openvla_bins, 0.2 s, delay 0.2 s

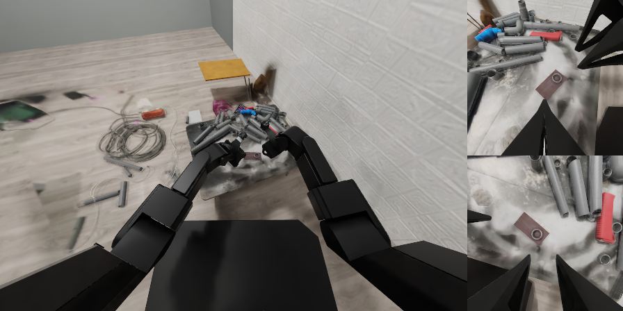R 153 -23 662, -24 23 94, 79 -51 33, 41. L 37 -15 666, 55 -7 83, 66 65 -39, 0. Base. Camera 640, 0 -52 -86

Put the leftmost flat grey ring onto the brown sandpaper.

128 128 128 128 128 128 106 128 127 127 129 129 128 0 128 128 128
